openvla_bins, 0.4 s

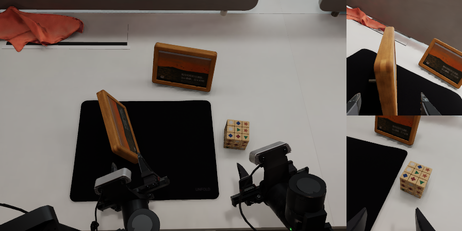R 171 107 779, -33 -48 81, 93 -30 20, 51. L -104 109 811, -23 -80 55, 90 -39 -20, 62. Camera 857, 3 -50 -87

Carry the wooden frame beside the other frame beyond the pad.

128 128 128 128 128 128 146 115 110 141 128 123 118 181
